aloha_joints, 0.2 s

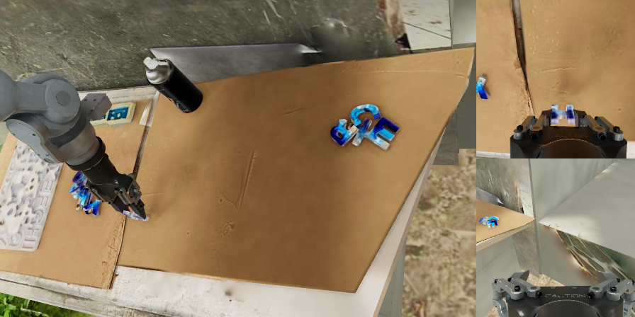R joints -108 44 86 87 30 -7 -71, 296 -557 223, 70 41 -58, 51 -86 1, 101. L joints -49 -55 140 -90 -153 40 -17, 318 381 48, -32 7 -95, 0 -100 -7, 34. Camera 175 -202 704, 33 47 -82, 18 -88 -44
[-0.857, -0.953, 2.445, -1.567, -2.672, 0.702, -0.291, 0.34, -1.880, 0.766, 1.499, 1.513, 0.532, -0.131, -1.237, 1.00]

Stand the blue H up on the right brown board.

[-0.870, -0.949, 2.455, -1.573, -2.670, 0.696, -0.293, 0.23, -1.880, 0.766, 1.499, 1.513, 0.532, -0.131, -1.237, 1.00]
